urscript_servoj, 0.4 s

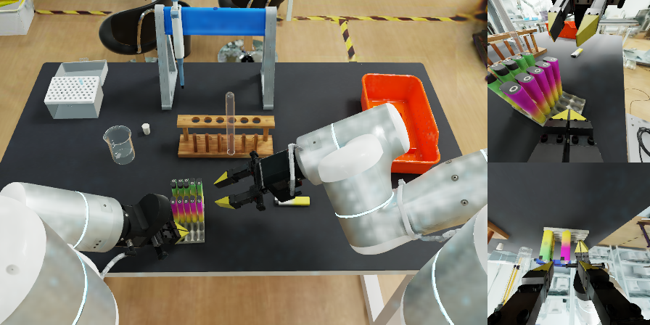R joints -83 51 -51 127 1 87 138, 599 51 101, -2 87 -49, -100 -6 -6, 42. L joints 80 76 68 117 61 96 -11, 550 138 20, 31 -64 -71, -91 -43 -1, 0. Camera 66 24 859, 63 -2 -78, -2 -100 1
servoj([-1.4562, 0.8823, -0.8882, 2.2126, 0.0092, 1.5195, 2.4054]) # right
rq_move(129) # right
servoj([1.3922, 1.3267, 1.1887, 2.0372, 1.0604, 1.6743, -0.1946]) # left
rq_move(255) # left

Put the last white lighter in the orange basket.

servoj([-1.5832, 0.8647, -0.8176, 2.1651, -0.1762, 1.4465, 2.2058]) # right
rq_move(127) # right
